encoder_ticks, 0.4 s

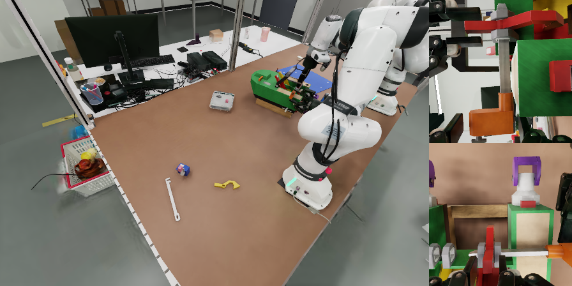R joints 37 32 29 -89 -20 118 -122, 354 77 197, 4 0 -100, -23 97 -1, 28. L joints -51 23 -33 -148 99 78 -75, 319 180 176, 100 4 2, 2 2 -100, 64. Camera -50 1170 752, 47 -48 -74, -66 -75 7
2464,2415,2379,1040,1824,3387,664,28,1472,2315,1673,359,3179,2934,1193,64

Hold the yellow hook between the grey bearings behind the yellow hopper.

2461,2394,2390,1072,1835,3337,654,28,1474,2203,1616,261,3072,2961,1183,64
